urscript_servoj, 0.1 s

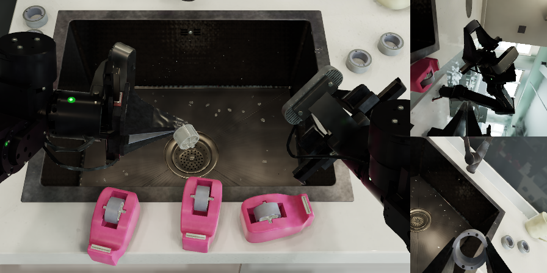R joints 21 65 37 8 5 -34, 357 -170 135, 88 29 -37, 46 -71 53, 34. L joints -19 92 57 9 72 -70, 299 22 175, -6 -99 -13, 9 -13 99, 3. Camera -22 -2 686, 51 -2 -86, -3 -100 1
servoj([0.3656, 1.1292, 0.6399, 0.1358, 0.0800, -0.5973]) # right
rq_move(156) # right
servoj([-0.3297, 1.6060, 1.0020, 0.1627, 1.2604, -1.2294]) # left
rq_move(246) # left

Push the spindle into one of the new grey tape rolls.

servoj([0.2451, 1.2912, 0.8309, -0.1239, 0.0880, -0.3594]) # right
rq_move(187) # right
rq_move(255) # left
